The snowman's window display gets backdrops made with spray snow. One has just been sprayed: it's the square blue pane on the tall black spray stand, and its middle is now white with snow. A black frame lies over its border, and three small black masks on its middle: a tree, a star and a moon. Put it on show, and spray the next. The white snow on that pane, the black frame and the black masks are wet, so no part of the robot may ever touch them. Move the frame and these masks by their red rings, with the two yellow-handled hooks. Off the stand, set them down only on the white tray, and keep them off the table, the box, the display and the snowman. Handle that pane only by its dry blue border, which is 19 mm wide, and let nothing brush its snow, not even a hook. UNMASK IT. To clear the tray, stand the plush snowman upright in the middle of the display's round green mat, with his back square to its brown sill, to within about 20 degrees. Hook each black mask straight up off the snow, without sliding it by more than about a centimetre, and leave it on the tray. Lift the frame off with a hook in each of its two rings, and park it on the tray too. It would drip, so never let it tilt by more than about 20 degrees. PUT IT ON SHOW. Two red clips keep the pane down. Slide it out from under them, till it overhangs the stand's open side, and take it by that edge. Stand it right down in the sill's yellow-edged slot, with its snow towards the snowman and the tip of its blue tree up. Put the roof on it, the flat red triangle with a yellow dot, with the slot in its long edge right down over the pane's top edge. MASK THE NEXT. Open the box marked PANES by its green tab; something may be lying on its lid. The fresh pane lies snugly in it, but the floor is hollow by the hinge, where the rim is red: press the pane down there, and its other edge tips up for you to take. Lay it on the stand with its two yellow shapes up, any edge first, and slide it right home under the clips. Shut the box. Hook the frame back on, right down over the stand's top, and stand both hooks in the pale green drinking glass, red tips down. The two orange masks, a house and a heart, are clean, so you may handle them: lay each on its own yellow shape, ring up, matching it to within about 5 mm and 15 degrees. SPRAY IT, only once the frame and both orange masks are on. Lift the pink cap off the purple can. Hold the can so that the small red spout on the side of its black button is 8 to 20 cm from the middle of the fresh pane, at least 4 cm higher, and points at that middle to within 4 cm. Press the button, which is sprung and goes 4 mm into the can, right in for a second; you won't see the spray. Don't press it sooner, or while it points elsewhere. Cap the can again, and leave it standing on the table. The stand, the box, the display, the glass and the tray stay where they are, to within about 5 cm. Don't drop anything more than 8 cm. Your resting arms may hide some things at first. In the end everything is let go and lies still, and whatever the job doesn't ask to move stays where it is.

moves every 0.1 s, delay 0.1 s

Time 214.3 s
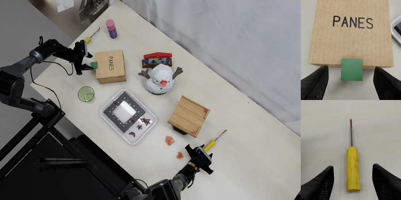C576 R569802266561557555567500426050 L430785370556582507515498401060

L491492499503501500500
L492492499503501499500
L492493499
L494492500
